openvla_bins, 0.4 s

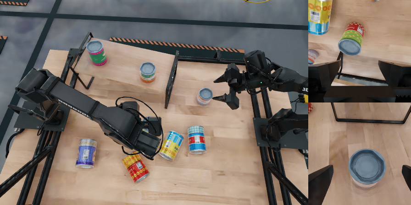R 260 -53 814, -73 17 67, 20 -87 44, 79. L -57 76 711, 16 -7 99, -99 2 16, 79. Camera 810, 2 -45 -89

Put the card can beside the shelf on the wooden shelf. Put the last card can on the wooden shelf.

138 136 139 129 132 130 255 139 144 135 144 126 153 253
